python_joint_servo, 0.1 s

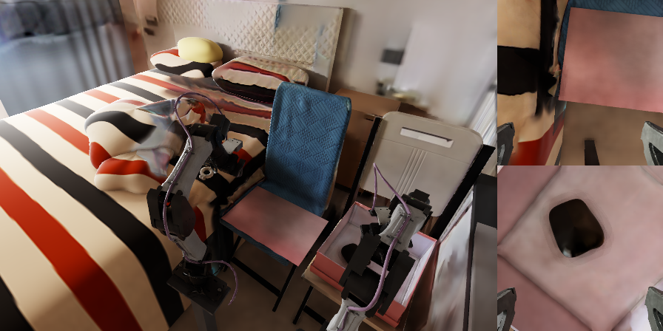R joints -12 91 81 -66 -14 -41, 336 -255 201, 30 20 -93, 52 -85 -1, 90. L joints 14 74 92 -79 5 11, 275 281 320, 49 2 -87, 3 -100 -1, 90. Camera -329 -175 911, 68 42 -60, 52 -85 0
right.servo_j([-0.204, 1.580, 1.417, -1.148, -0.252, -0.716])
right.gripper.move(0.090)
left.servo_j([0.242, 1.292, 1.599, -1.374, 0.095, 0.191])
left.gripper.move(0.090)

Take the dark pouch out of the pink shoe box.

right.servo_j([-0.175, 1.699, 1.405, -1.073, -0.303, -0.931])
